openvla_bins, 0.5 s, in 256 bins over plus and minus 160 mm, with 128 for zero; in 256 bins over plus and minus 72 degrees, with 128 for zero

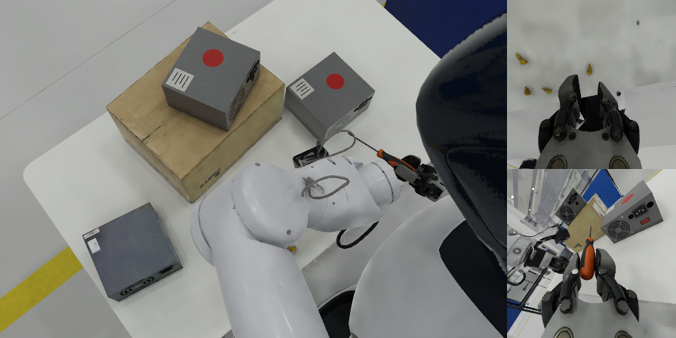R 310 -4 1035, -83 -54 15, 37 -32 87, 24. L 162 81 1065, -8 16 98, 90 -42 14, 29. Camera 1082, 0 -36 -93

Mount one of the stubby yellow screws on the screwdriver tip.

135 125 129 124 125 130 0 129 131 135 128 128 131 67
